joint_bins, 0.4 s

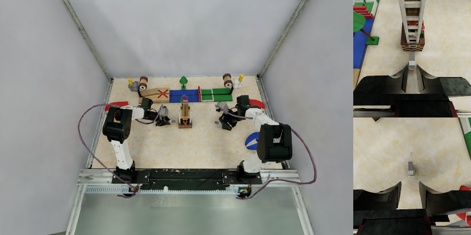R joints 0 90 53 -35 -29 -54, 308 -248 56, 27 49 -83, 85 -52 -3, 51. L joints -12 114 59 -13 62 64, 342 101 27, 1 -91 -42, -100 -1 1, 24. Camera -156 12 972, 49 4 -87, 1 -100 -4

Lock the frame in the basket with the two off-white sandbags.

107 128 95 184 75 131 139 128 128 128 128 128 128 0
